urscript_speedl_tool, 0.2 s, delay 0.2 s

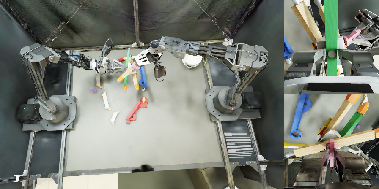R -32 812 462, -51 86 4, -71 -39 -59, 7. L -96 870 469, 99 -4 -11, -6 -99 -15, 20. Camera 1022, -1 94 34, 100 1 0

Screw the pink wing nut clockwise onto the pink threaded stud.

speedl(in_tool([-0.001, -0.003, 0.000, 0.03, -0.01, 1.83]), a=5) # right
rq_move(255) # right
speedl(in_tool([0.001, -0.002, -0.001, 0.00, 0.00, 0.00]), a=5) # left
rq_move(255) # left
